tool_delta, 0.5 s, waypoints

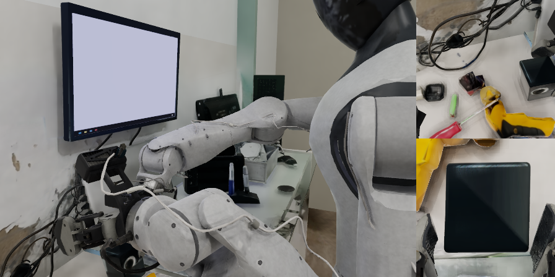R -198 413 659, -29 74 -60, -90 0 43, 88. L -201 258 507, -75 26 61, 63 -1 78, 120. Camera 477, 0 21 98, 100 0 0

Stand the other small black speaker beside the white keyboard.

R500501498500500500505
